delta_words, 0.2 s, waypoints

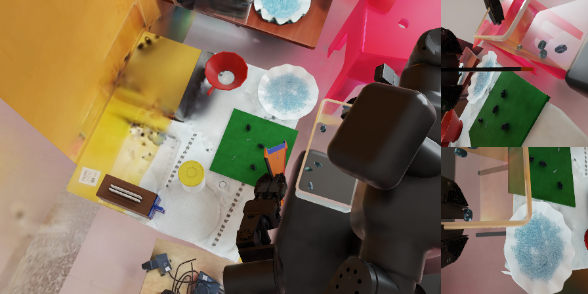R 378 1251 511, -66 75 5, 26 16 95, 6. L 145 1169 289, 31 51 80, -90 43 8, 4. Camera 1317, 0 95 31, 100 0 0

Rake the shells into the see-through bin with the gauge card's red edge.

R right 6 up 33 away 14 ccw 1 close 6 L left 14 up 8 near 4 tipnear 1 ccw 3 tipright 4 close 4
